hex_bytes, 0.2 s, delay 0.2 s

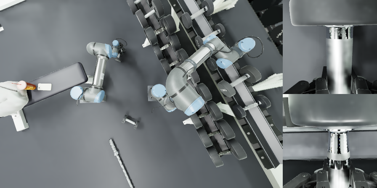R 673 923 381, 23 97 11, 44 0 -90, 30. L -300 1665 757, 0 100 -1, 93 0 -36, 33. Camera 1708, 1 99 10, 100 -1 0

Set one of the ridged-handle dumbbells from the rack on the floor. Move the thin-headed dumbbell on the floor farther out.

7557866C3800800800FFF80E7E171A800800800FFF
